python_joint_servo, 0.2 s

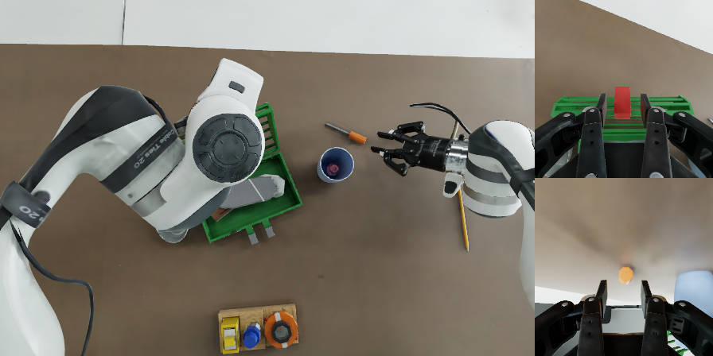R joints 6 27 -11 -111 80 127 54, 677 -296 40, 34 72 -60, -91 42 0, 39. L joints -19 22 -20 -85 34 119 -70, 676 93 240, 43 18 -89, 39 -92 0, 41. Camera 449 0 875, 16 -2 -99, 2 -100 2
right.servo_j([0.100, 0.476, -0.195, -1.934, 1.394, 2.211, 0.936])
right.gripper.move(0.039)
left.servo_j([-0.334, 0.376, -0.350, -1.489, 0.598, 2.082, -1.221])
left.gripper.move(0.041)

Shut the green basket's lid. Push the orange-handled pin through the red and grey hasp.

right.gripper.move(0.038)
left.servo_j([-0.337, 0.373, -0.348, -1.492, 0.598, 2.080, -1.223])
left.gripper.move(0.042)
